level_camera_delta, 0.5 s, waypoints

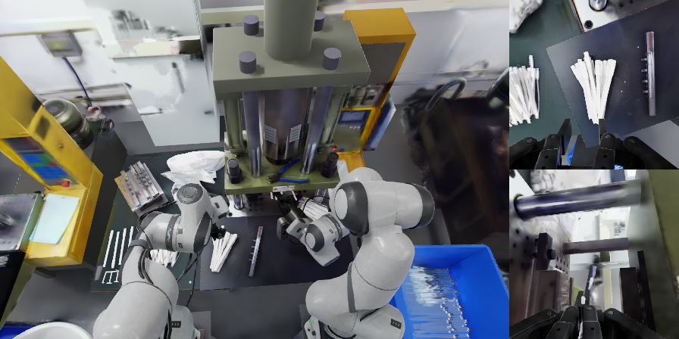R 67 1145 600, -52 13 84, 1 -99 16, 3. L -185 1062 389, 1 100 3, 96 0 -29, 36. Camera 1327, -2 85 53, 100 2 0

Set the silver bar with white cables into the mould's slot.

R498507505497501497497 L501500500500500500501
